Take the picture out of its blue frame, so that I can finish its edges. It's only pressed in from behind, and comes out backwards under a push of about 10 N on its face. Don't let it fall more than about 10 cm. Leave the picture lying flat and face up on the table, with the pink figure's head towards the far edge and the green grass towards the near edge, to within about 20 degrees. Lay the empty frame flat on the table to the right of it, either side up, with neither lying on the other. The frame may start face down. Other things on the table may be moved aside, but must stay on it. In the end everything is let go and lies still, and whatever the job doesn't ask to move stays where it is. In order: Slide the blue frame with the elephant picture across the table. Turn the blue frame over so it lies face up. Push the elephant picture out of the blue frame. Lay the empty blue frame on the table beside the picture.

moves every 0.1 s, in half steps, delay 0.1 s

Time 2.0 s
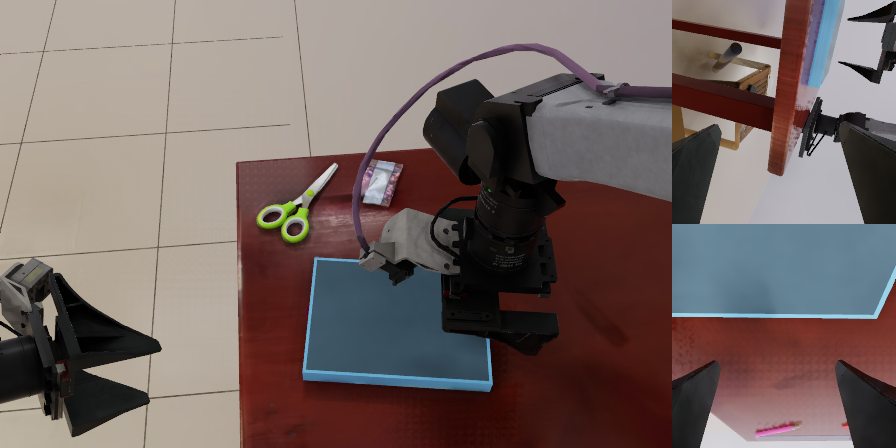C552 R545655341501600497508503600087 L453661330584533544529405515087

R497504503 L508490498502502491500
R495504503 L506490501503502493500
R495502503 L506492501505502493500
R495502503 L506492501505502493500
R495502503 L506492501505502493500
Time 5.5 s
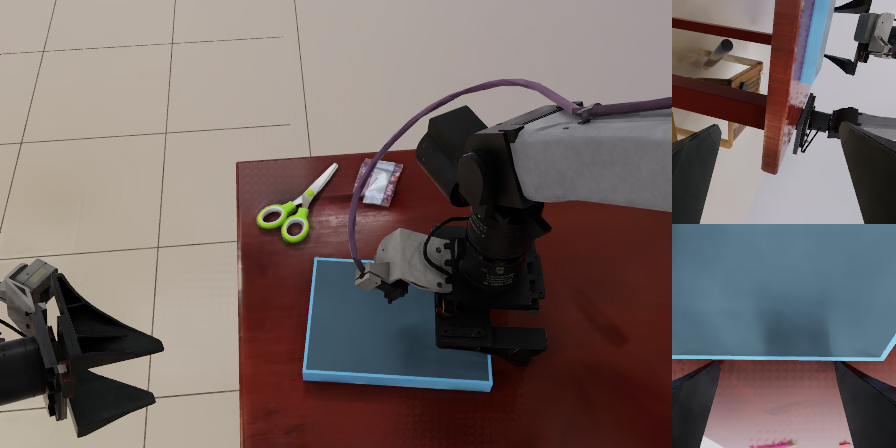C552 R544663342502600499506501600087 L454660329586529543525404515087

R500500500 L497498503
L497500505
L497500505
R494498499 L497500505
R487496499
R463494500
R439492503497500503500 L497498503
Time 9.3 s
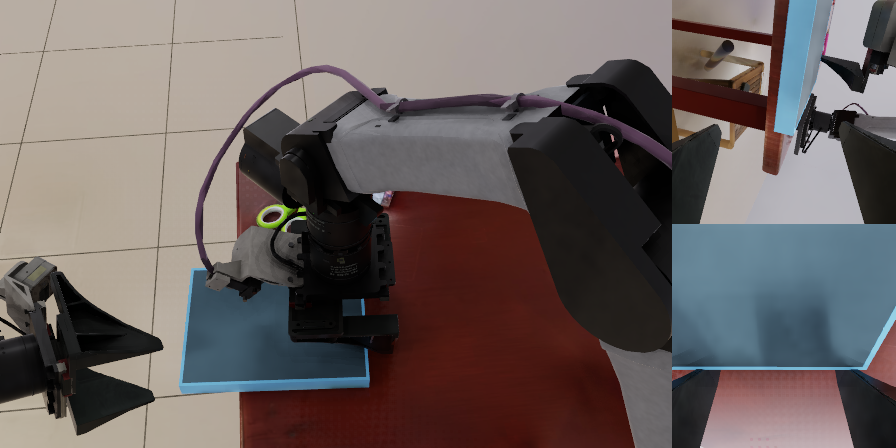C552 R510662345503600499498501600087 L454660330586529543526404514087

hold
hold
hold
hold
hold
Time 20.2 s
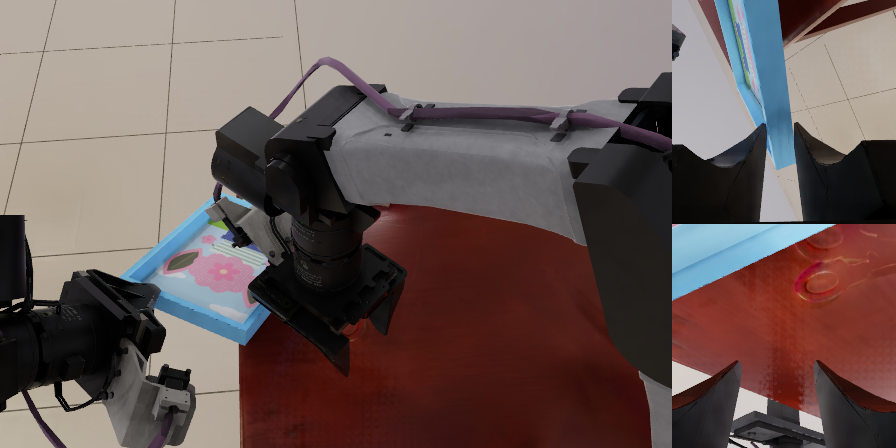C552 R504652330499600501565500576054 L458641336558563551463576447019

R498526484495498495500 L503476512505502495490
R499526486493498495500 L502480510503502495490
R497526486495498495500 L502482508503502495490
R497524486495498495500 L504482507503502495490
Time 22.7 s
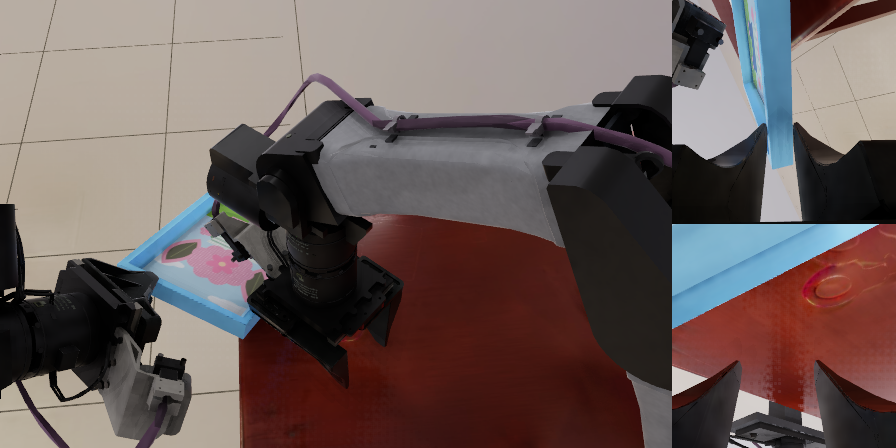C552 R504655328502600499565500576054 L458638337560561552465578449019

R542460503 L540504495503500495490
R559440507 L555510490502498491490
R559434509503496503500 L553518482498496490490
R561434515506494507500 L548532475494494491490
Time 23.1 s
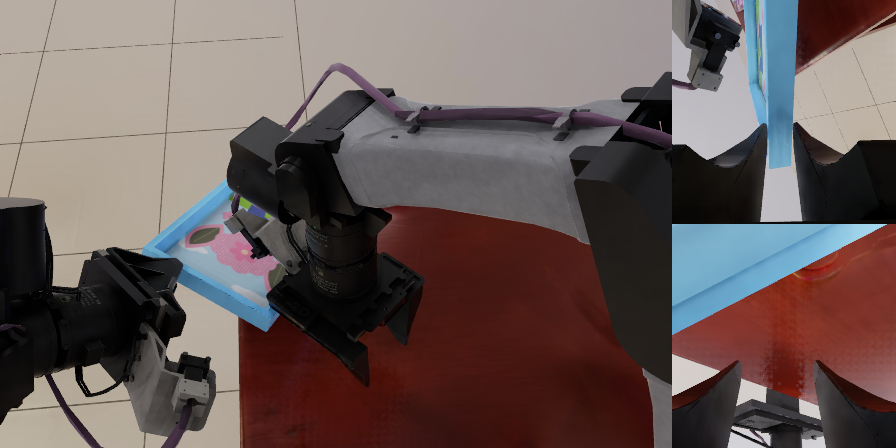C552 R510652328504600497566500575054 L465634339563555554465583457018

R571438517506492507500 L542548476493490495490
R582438519503492505500 L542552476493490497490
R557450516505492505500 L516550482490486500490
R557456516505490505500 L516556482490486502490
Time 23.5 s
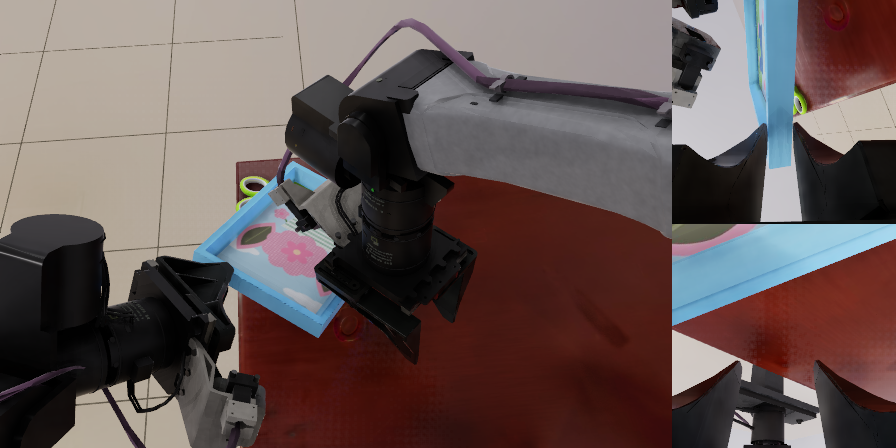C552 R520645330503600497566500575054 L476634337569548554468587463018

R569460515503490503500 L525560482494488501490
R575458516503492503500 L532562479494490501490
R565458516505492505500 L534572478494488501490
R554462511505490505500 L540574479498488502490
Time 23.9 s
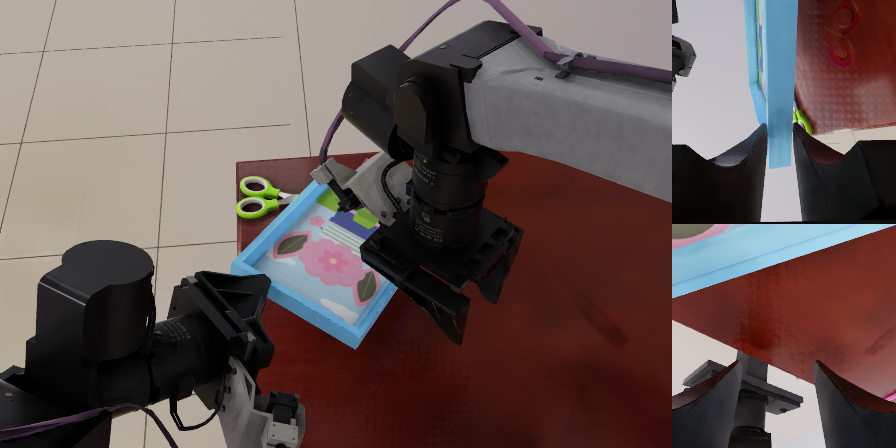C552 R530641333503600496566501576054 L485636335572543554471590467018

R536470506505492503500 L516568482493486506490
R523476503505492503500 L502574483492484508490
R513480501505494503500 L506564489499486504490
R512480499505496503500 L509570486499490506490
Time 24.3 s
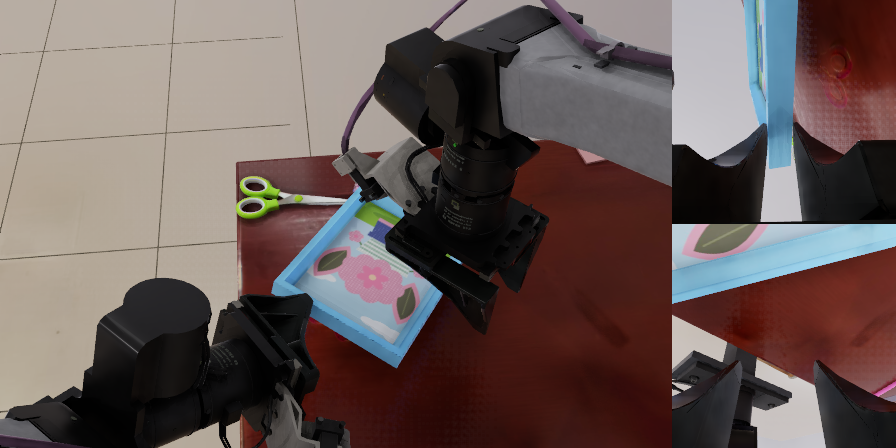C552 R534639334502600497564501577054 L494641334574539554473592471018

R512480499 L498584482496490509490
R512480499 L489578486496488509490
R510480500 L485572487494488511490
R511480502 L479560486494488511516
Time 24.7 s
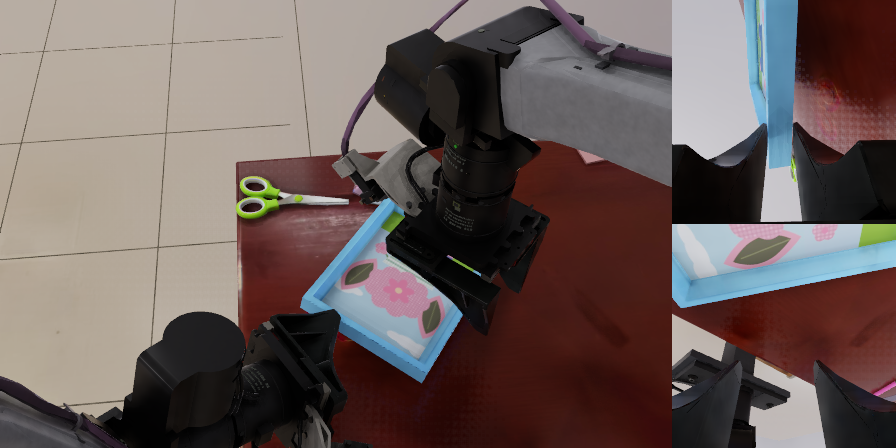C552 R534639334503600497563501578054 L500648333576536554474593474018

R511480502 L475548487496488509516
R511480502 L471540488493488508514
R511480502 L468542485490488510500
R511480502 L467534483492488510500
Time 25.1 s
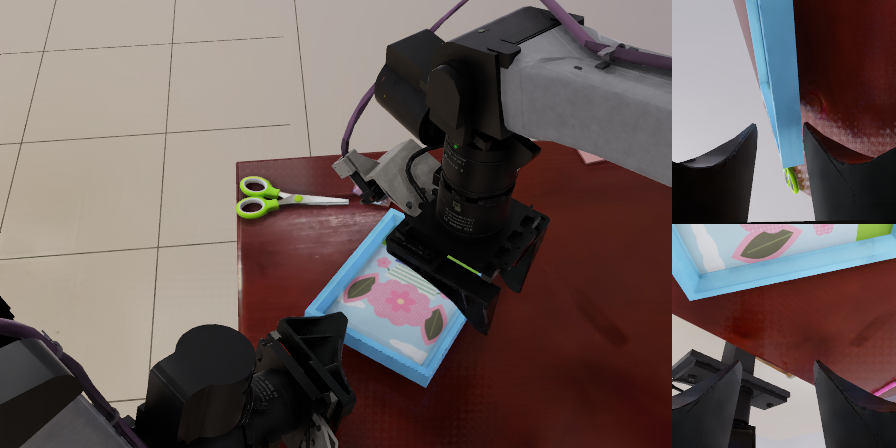C552 R534639334502600497563501578054 L501651333576536555474593475033

R508484500 L465532481490488512500
R504490499 L453530474487488515500
R502496500 L444522467485488518500
L451514474490490512500
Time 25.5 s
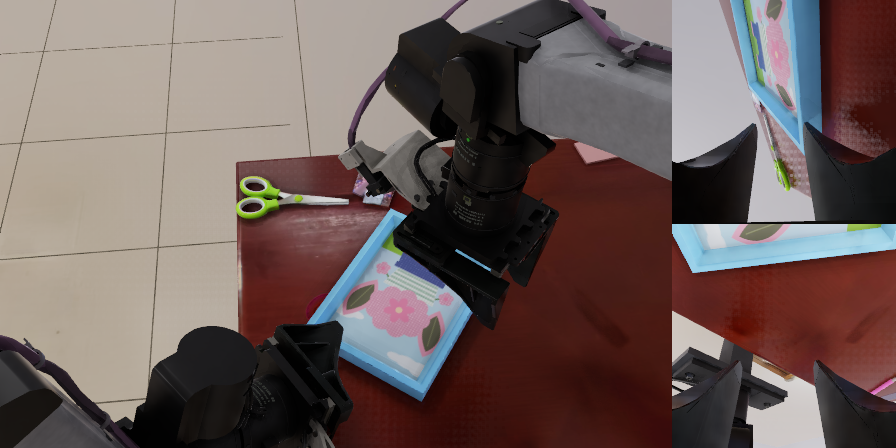C552 R535637334501600499563500578054 L499653331574542553470591471033

L452514476492490512500
L453526472489490517500
L451524472491490516500
L454520477495490513500
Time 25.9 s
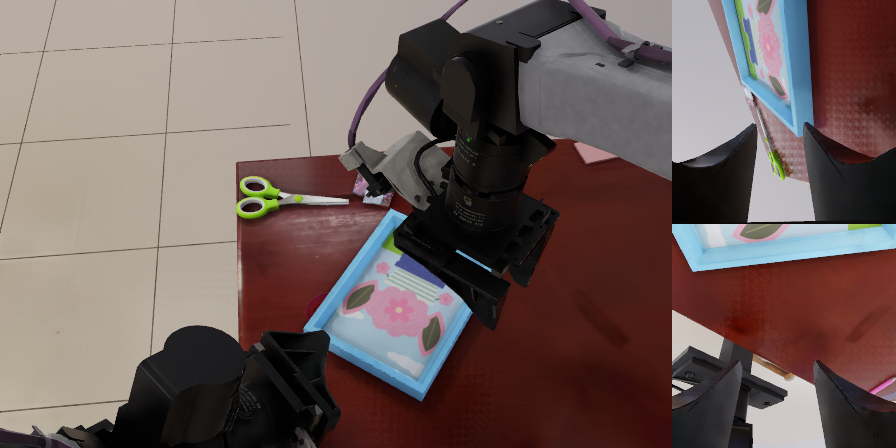C552 R536637334501600499562500578054 L496651328572546552467589468033

L454528479493490516500
L457532483493490514500
L458530485495490513500
L455532483493490516500
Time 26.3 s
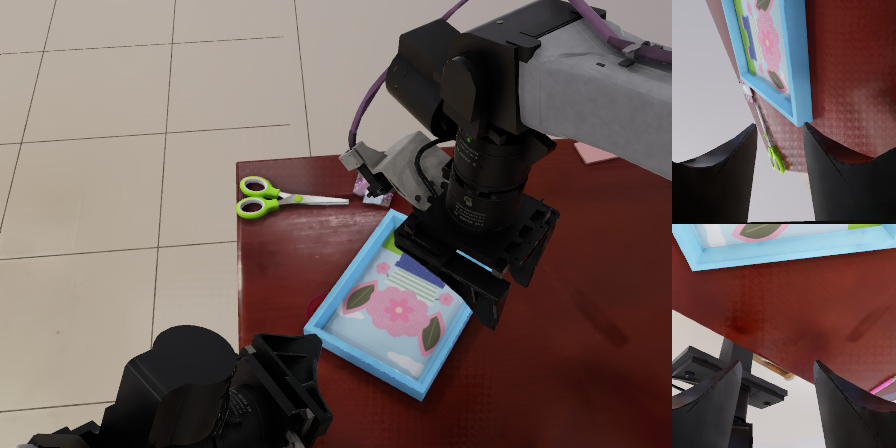C552 R536637334501600499562500578054 L494650326571548551465587466033

L457532481493492516500
L462528488497492513500
L467530491496490511500
L469534490494490511500
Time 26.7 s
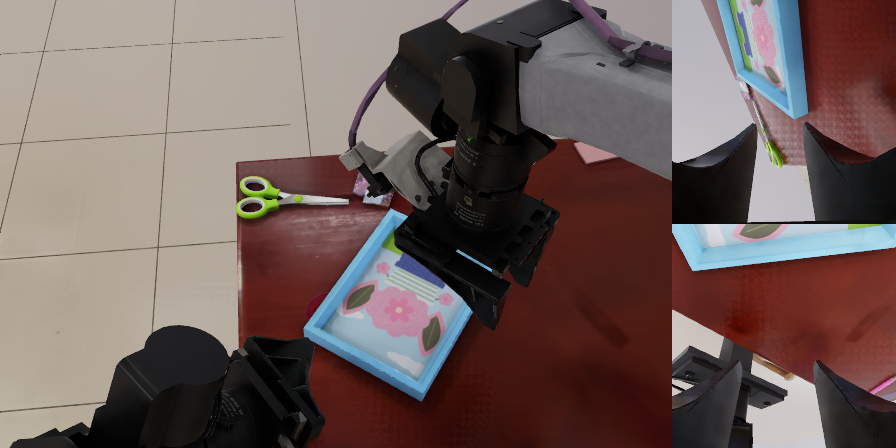C552 R536637334501600499562500578054 L492649325570550550463586466033

L469534490494490511500
L470532492496492511500
L470530492498492509500
L470532492496492509500
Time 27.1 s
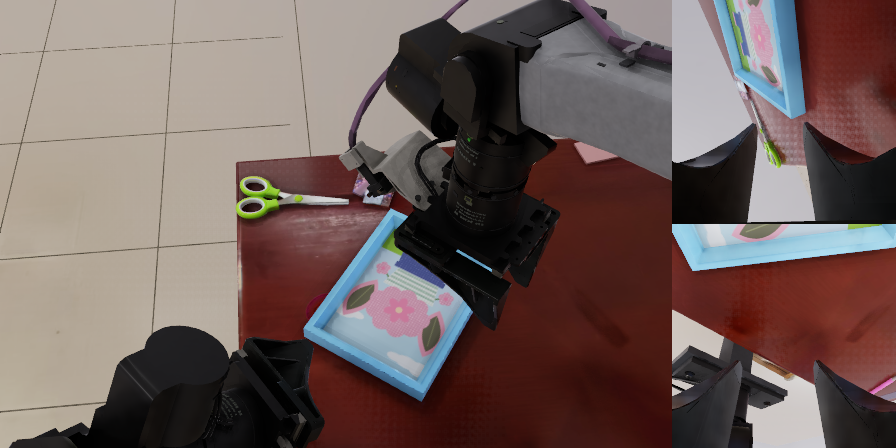C552 R536637334501600499562500578054 L492650325570551550463586465033

L471532490496492509500
L471532490496492509500
L471532490496492509500
L471532490496492511500
L471532490496492511500
L471532490496492509500
L471534490496492509500
L471534490496492511500
L471534490496492511500
L471534490496492511500
L471534490496492509500
L471534490496490509500
L471534490494490511500
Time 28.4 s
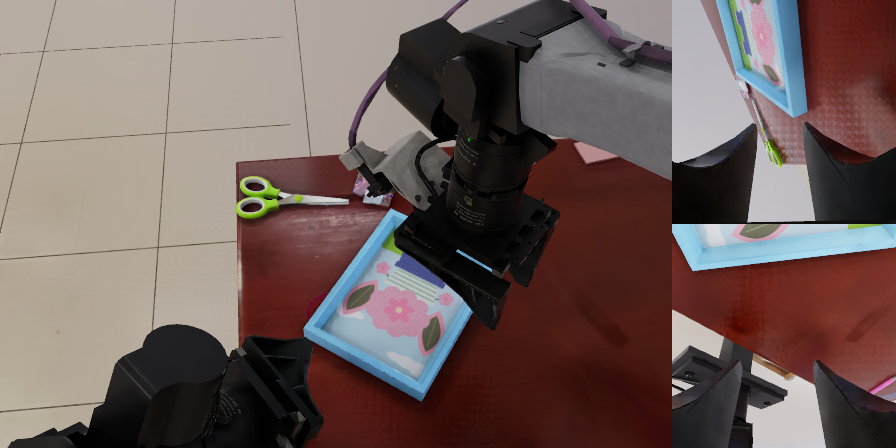C552 R536637334501600499562500578054 L492649325570550550463586466033

L471536488494492511500
L469536490494492511500
L471534490496492511500
L471532490496492509500
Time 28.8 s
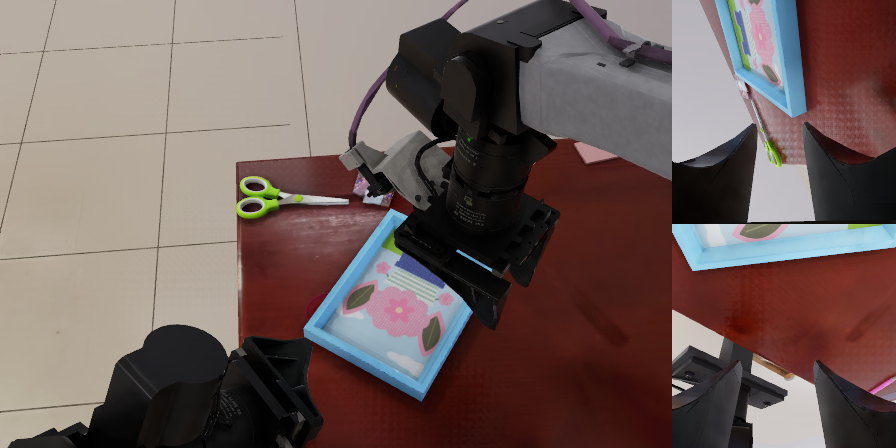C552 R536637334501600499562500578054 L492650325570551550463586465033

L471532490496492509500
R484504500 L462524494494490510500
R469506499500496500500 L451514499492488510500
R442514497500494500500 L436492508492488508466
R420522491498492498500 L434470519493490506466
R420532489495494497500 L446458522497492503485
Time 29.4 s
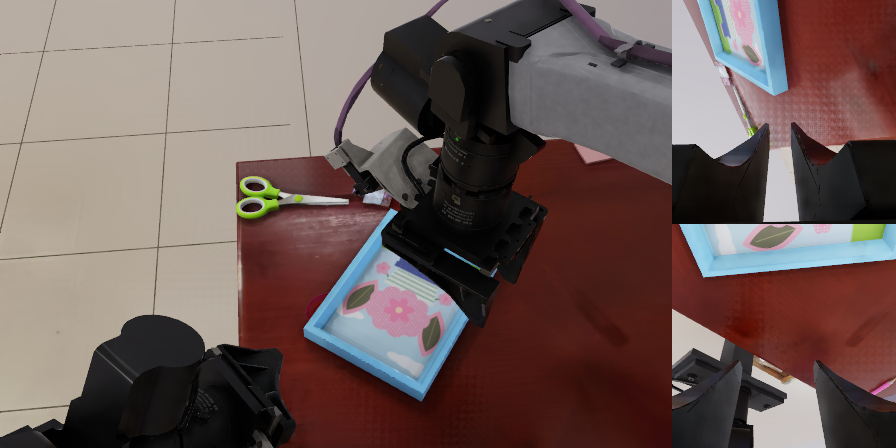C552 R531636333500600500560500580054 L484650326565557550461582458007

R418536492495496497500 L448460522497500503500
R415536494497498497500 L439472522495506505500
R407538494498498498500 L435474523495510505500
R433532492 L464482512501512504500
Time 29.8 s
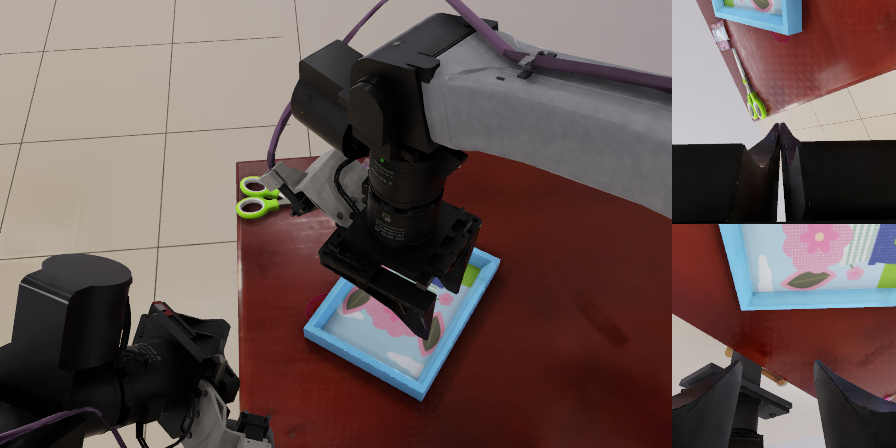C552 R518639333501600499555500584054 L473642331563559550463580452000

R447538493498502498500 L466486514502510502500
R456542493498502498500 L457502511497502503500
R454548494497500497500 L448506516495496505500
R461544490 L459506511495496505500
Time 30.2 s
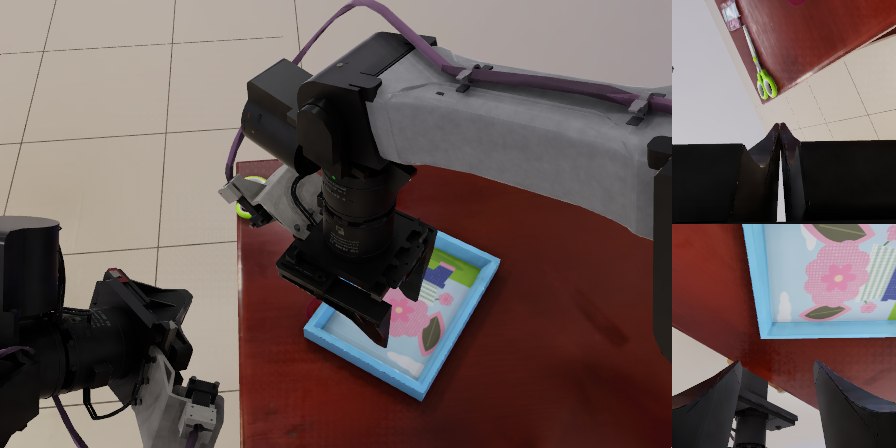C552 R511643332501600500553500584054 L466637335564558550464581454000

R472544494 L467508507495496505500
R480544494 L472512504495494505500
R486546493 L476516501493492504500
R493548487495500495500 L479520498493492504500
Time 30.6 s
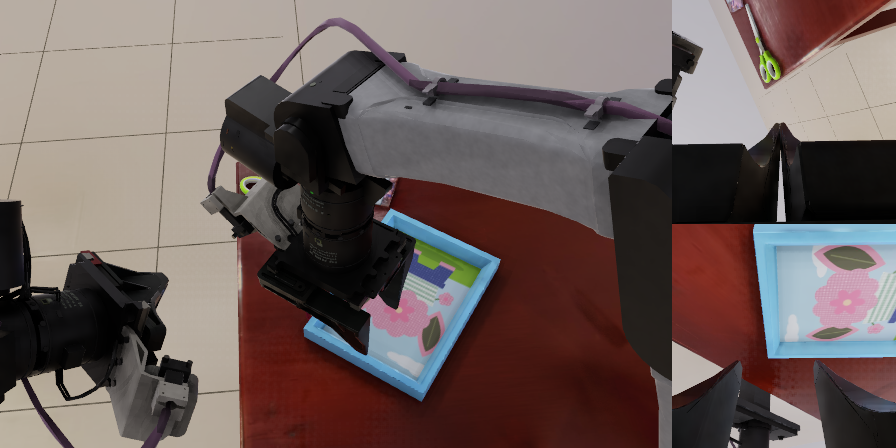C552 R506646333499600501553500585054 L461634338563557552464581454000

R498552482492500493500 L479522498491492504500
R502550481492500492500 L483522496491494504500
R504548481492500492500 L487522495491494504500
R504550481492500492500 L490524492491496504500
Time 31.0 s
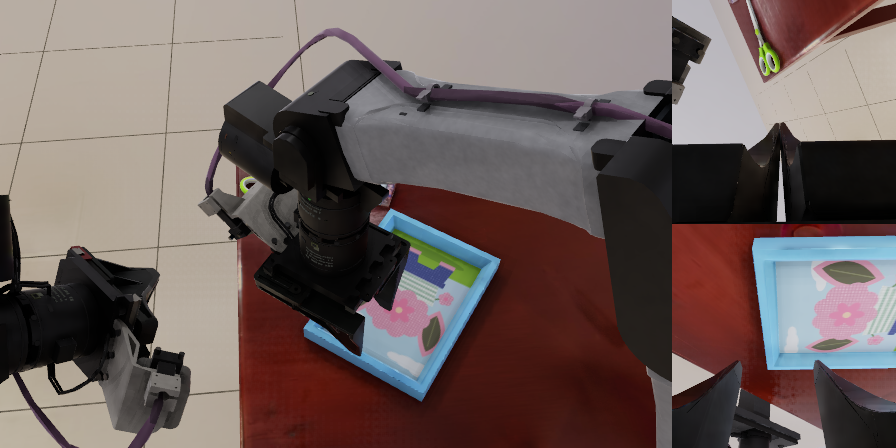C552 R506648334498600502553499585054 L459634338562557553466581453000

R504552481492500492500 L492524492491496504500
R504548481492500490500 L492524492493496506500
R505542478492500490500 L492524492493494506500
R504536481492500492500 L490524492493494506500
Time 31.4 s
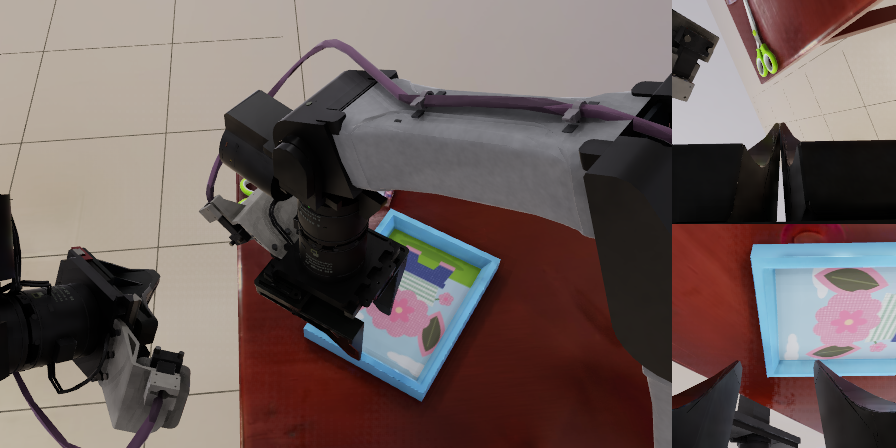C552 R505651334499600502553499585054 L459635338563558552466581452000

R504534481492500493500 L490524492493494506500
R504534481492500492500 L492524492493496506500
R504534481494500491500 L490524492493496506500
R504534481494500493500 L490524492493496506500
R504534481492500493500 L490524492493494506500
R504532481492500492500 L492524492493494504500
R504530481492500492500 L490524492491494504500
